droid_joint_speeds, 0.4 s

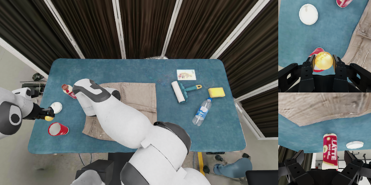R joints 34 47 20 -90 95 171 11, 519 354 105, 23 74 -63, -96 28 -2, 85. L joints 8 -15 26 -149 10 132 -39, 340 481 204, -4 -2 -100, 35 -94 0, 36. Camera 264 -6 884, 35 1 -94, 8 -100 2

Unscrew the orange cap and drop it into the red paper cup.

[0.28, -0.35, -0.50, -0.45, -1.04, -0.14, 1.21, 0.01, 0.04, 0.01, 0.13, -0.23, 0.12, 0.25, 0.40, 1.00]
